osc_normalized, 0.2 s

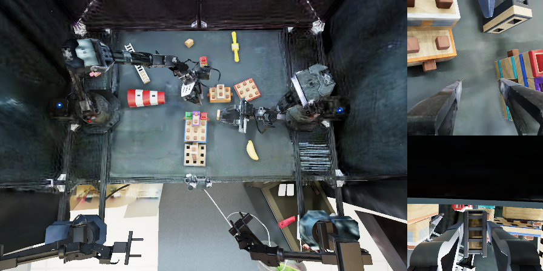R -33 -100 42, 9 96 -28, -100 9 -4, 31. L 34 -3 58, -48 -52 -71, -87 17 46, 39. Camera -310 -5 1035, 19 -1 -98, -1 -100 1

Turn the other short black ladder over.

[-0.014, 0.022, -0.034, 0.012, 0.010, 0.021, 0.40, 0.002, 0.001, -0.006, 0.000, 0.000, 0.000, -0.17]
